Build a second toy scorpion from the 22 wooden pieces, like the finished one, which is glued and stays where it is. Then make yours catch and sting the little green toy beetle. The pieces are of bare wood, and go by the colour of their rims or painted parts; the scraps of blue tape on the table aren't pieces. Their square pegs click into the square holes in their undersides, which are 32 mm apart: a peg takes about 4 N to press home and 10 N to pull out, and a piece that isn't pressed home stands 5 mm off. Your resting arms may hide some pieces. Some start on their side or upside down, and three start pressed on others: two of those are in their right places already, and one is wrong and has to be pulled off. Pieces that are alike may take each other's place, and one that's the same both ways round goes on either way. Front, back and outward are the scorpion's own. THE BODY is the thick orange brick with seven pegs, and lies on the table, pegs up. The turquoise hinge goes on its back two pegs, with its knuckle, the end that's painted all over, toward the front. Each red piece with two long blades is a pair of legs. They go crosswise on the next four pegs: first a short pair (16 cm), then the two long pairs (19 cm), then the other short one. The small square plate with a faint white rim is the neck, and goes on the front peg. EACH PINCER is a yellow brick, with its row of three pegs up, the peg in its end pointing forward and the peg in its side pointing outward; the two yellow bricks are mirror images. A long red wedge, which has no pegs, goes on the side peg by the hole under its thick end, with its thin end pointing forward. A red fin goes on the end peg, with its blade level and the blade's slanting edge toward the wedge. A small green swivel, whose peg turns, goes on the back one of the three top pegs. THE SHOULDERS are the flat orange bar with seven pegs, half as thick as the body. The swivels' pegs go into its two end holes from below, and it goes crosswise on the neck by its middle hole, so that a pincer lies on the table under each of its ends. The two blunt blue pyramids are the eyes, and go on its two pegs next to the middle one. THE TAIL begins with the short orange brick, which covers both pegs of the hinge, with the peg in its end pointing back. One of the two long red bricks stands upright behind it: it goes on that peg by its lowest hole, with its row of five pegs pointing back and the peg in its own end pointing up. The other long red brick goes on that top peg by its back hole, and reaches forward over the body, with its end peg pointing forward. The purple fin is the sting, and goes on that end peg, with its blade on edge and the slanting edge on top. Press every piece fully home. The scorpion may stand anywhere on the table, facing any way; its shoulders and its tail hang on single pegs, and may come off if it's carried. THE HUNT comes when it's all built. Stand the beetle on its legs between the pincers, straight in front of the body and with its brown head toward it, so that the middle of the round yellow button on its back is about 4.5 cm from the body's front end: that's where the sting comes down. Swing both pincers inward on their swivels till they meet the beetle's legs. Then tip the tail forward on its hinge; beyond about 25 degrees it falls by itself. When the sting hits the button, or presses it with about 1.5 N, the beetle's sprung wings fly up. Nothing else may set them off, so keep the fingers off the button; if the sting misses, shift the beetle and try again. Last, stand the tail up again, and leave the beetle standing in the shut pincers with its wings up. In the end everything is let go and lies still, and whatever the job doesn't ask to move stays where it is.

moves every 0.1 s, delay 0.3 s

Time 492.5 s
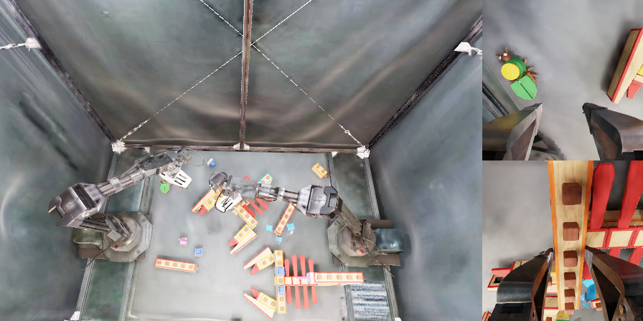C564 R501793335507599493573500569031 L436784355499600498413500548046

R498506503501505500490 L498504498
R499506503 L498504498
R500506504 L498504498
R499505503 L498504498
R499504504 L499504498
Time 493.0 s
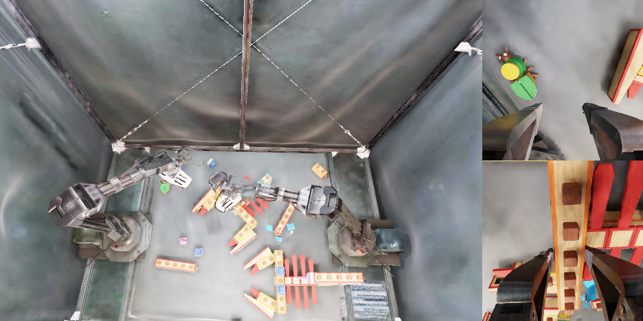C564 R500793335507600493574500568031 L436784355498600498413500548046

R499505503 L499504499
R499504504 L499504498
R499505503 L499503499
R499504503 L498504498
R499504503 L498504498
R499504503 L499503498
R499504503 L499504499
R499504503 L499503499
R499504503 L499503499
R500504502 L499503499
R500504503 L499503499
R499504503 L499503499
R499504503 L499503499
R500504503 L499503498
R499504502 L499503499
R499504504 L498504498
R499503503 L499503499
R499504502 L499503499
R499504503 L498504499
R500504503 L499503499
R500504503 L499503498
R500504503 L498504498
R499505503500502500490 L499503499
R497505504501503500490 L499503499
R498505504501500500490 L499504498
R498505504501496500490 L499503498
R498506504501494500490 L499503499
R498506505500493500490 L499503499
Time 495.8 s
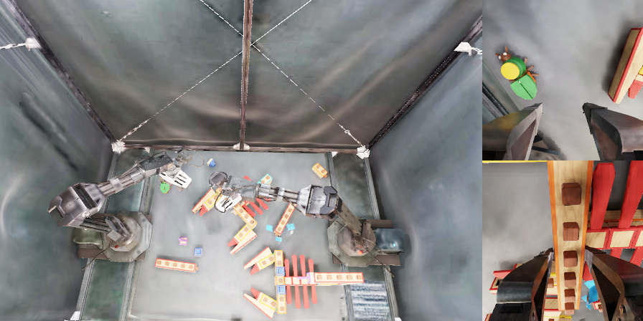C564 R500794335507600493575500567031 L436784354498600498413500548046

R497505505501498500490 L499503499
R497505504501503500490 L499503499
R497506504501506500490 L499504498
R497506505501509500490 L499503499
R497506505500506500490 L499504498
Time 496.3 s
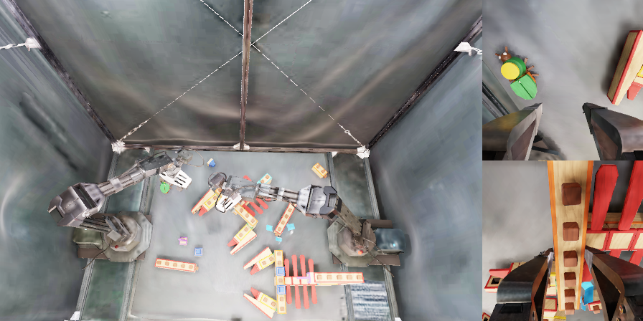C564 R500794335507600494571500570031 L436784354498600498413500548046

R497506505500502500490 L499503499
R497506505500497500490 L499503499
R497507505500493499490 L498504498
R497506506500493500490 L499503499
R497506506500495500490 L499504499
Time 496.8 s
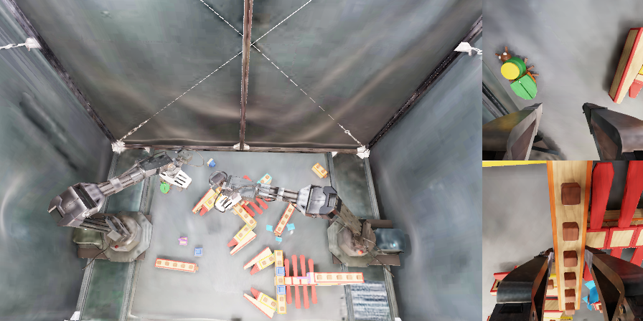C564 R500794335506600493575500566031 L436784354498600498413500548046

R498507504500501500490 L499503499
R498507504501505499490 L499503499
R499508503501505499490 L499503499
R500507501 L499504498
R501507502 L499503499
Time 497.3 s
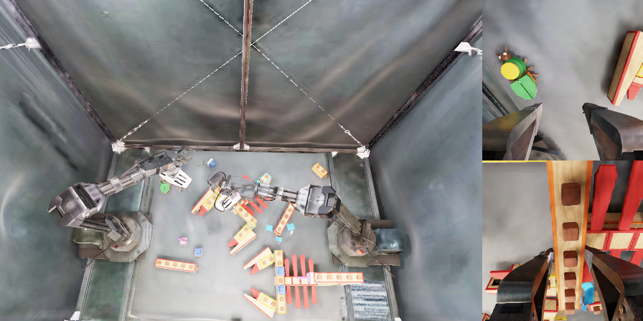C564 R499794336507600493572500569031 L436784354498600498413500548046

R500507502 L499503499
R501508502 L499503499
R501507502 L499503498
R501508502 L499503498
R501507502 L499504498
R501507502 L499503498
R501507502 L499503499
R500507502 L499503499
R500507502 L499503499
R500507502 L499502499
R500507502 L499502499
R500507502 L499502499
R500507502 L499502499
R500507502 L499502499
R500507502 L499502499
R501507502 L499502499
R501507502
R501507502
R501507502
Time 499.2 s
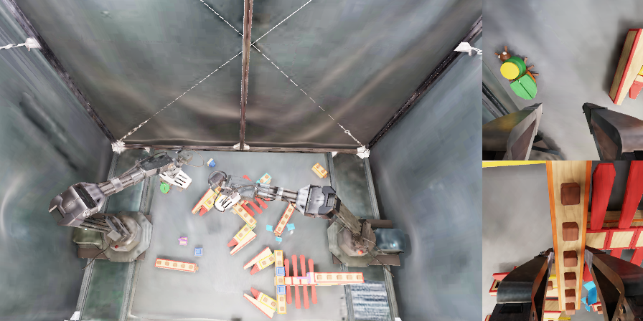C564 R499794336507600493574500567031 L436785354498600497413499548046

R501505501500502500490
R501503500500505500490
R501503500500501500490
R502504500500497500490
R503504499500494500490
R503505499500493499490
R503505499500497499490
R503505499500501499490
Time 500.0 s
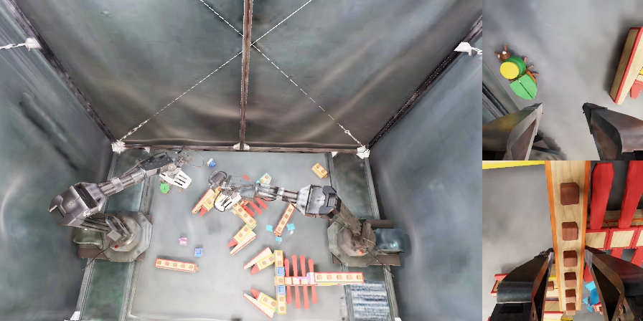C564 R499794336506600494575500566031 L436785354497600497413499548046

R503505499501505499490
R504505498500508499490
R504505498500505498490
R504505498
R504505498500496498490
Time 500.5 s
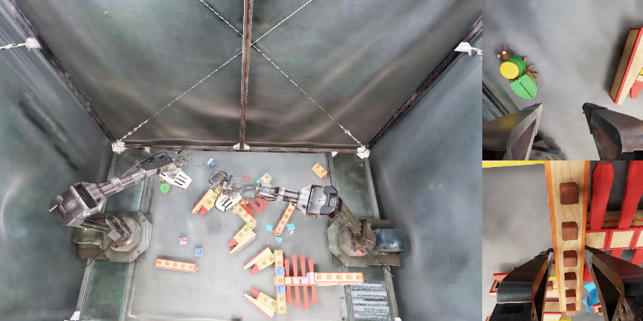C564 R500794336505600494575500566031 L436785354497600497413499548046

R504505498500493499490
R505505497500493498490
R505505496500493498490
R504506497500498498490
R503507498500503498490
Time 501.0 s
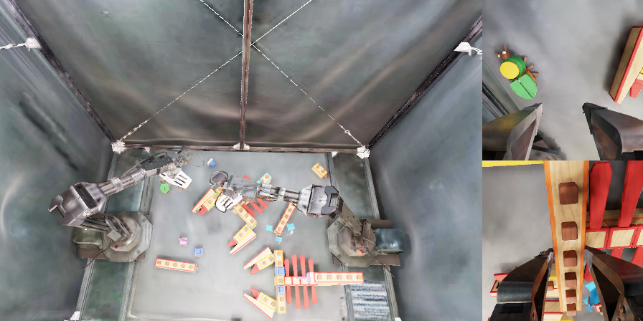C564 R500794336505600494575500566030 L436785354497600497413499548046

R501506498500503498490
R501506500
R502507500
R501507499
R501506499
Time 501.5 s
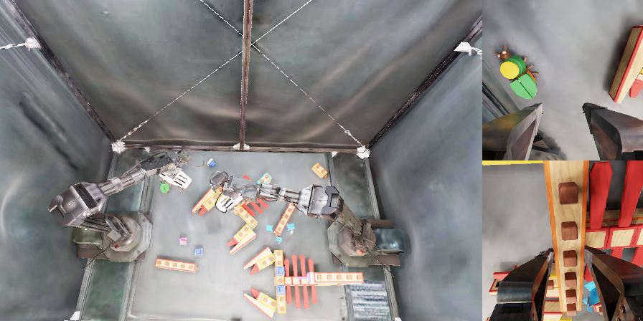C564 R500794335505600494575500566030 L436785354497600497413499548046

R501506499
R500505500
R501506500
R501505499
R501505499
R501505500
R501505500
R501504500
R501504500
R502510499499499498490
R503514498
R505520498498499496490
R507525497496500496490
R507523498497500496490
R507524497498499494490
R508527496499499492490
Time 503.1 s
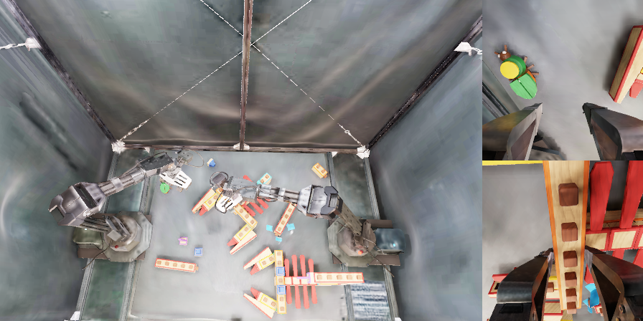C564 R500795335506600494576500565030 L436785354497600497413499548046

R507526496499499493490
R508528496500499494490
R509531495501499495490
R510531496500499496490
R512531497499499497490
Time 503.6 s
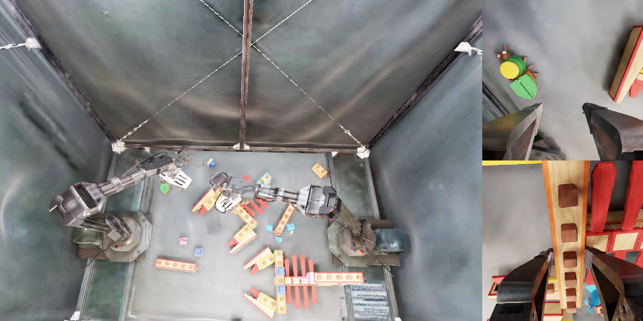C564 R500796335507600493576499565031 L436785354497600497413499548046

R512530498498499495490
R513530499497499493490
R512531498497499492490
R511530497497499492490
R510531497498499493490
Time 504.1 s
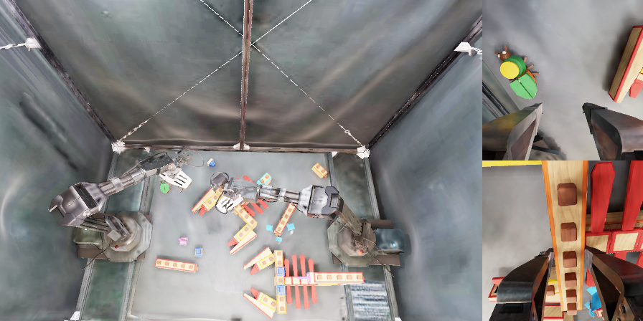C564 R500796335504600495576500565031 L436785354497600497413499548046

R510530497498499493490
R510530497498499493490
R511531498498499493490
R510530497498499493490
R510530498498499493490
R511530497498499493490
R510530498498499493490
R510530497498499493490
R511530498498499493490
R511530497498499493490
R511530497498499493490
R511530497498499493490
R511531498498499493490
R512533498498499493490
R509526499498499494490
R507520499498499495490
R506520499498499495518
R507521500499499495518
R507520499499499496515
R509518503499500495500
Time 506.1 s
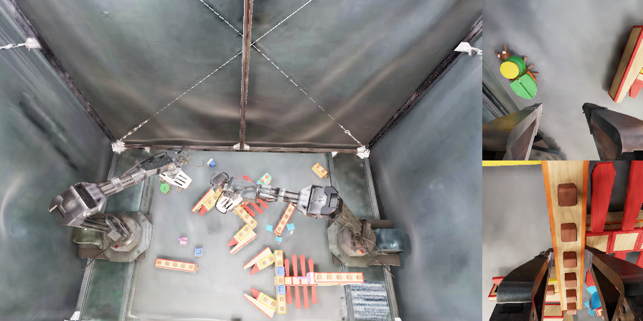C564 R500796335505600494576500565031 L436785354497600497413499548046

R510518504499500495500
R510519503499500495500
R510518503499500495500
R510514504499500495500
R511510503499500495500
R509498504499500495500
R508488505499500496500
R498477514502500501500
R484465524505500509500
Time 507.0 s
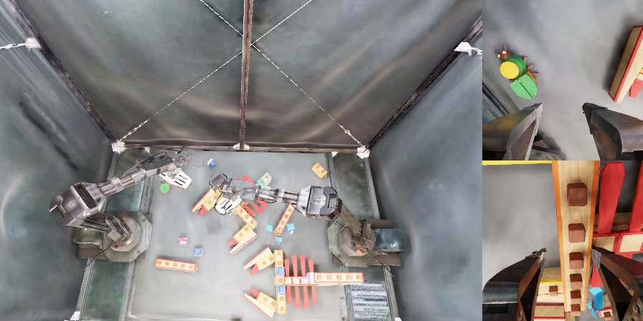C564 R500797334505600494575500566046 L436785354497600497413499548046

R478469529507499512500
R478474530507499513500
R477477529508499514500
R478479528508499514500
R475482533509498515507
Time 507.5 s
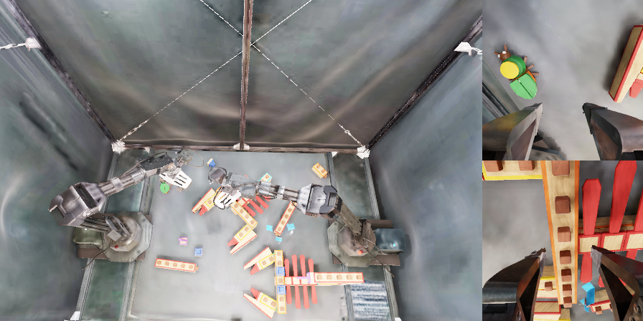C564 R498790340502600497575500566047 L436785354497600497413499548046

R473484539511497516507
R474487540511497515505
R475493541511497514500
R476498542512497514500
R479501537511497512500
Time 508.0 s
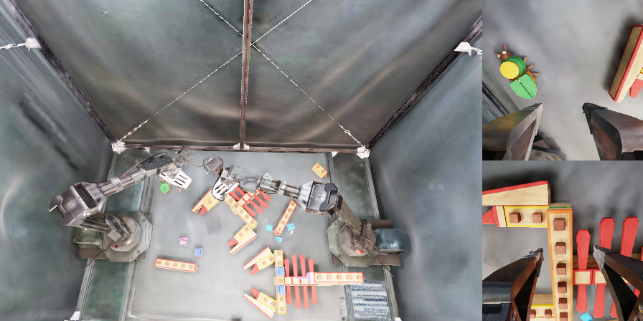C564 R488786352484598509573506568053 L436785354497600497413499548046

R481502539511497511500
R482504541512496511500
R486501532509497509500
R487499532510497509500
R487500534511497509500
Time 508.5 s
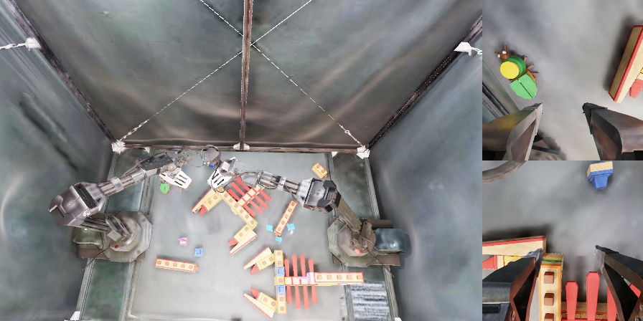C564 R479786367466591522569508572054 L436785354497600497413499548046

R486501536512496510500
R488501536512496509500
R490502534511497508500
R491503530511497508500
R493509524509497506500
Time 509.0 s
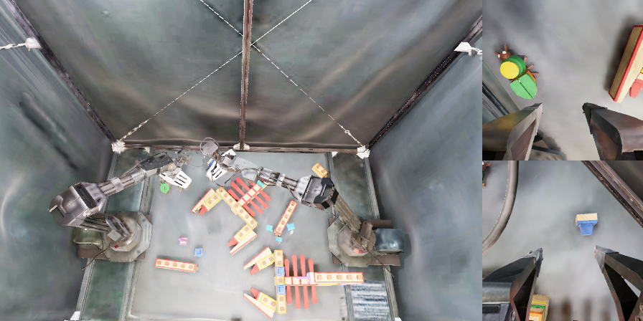C564 R473786380453581533565506576054 L436785354497600497413499548046

R494512519508497505500
R498510514505498503500
R500510510503499502500
R500511506
R501511505
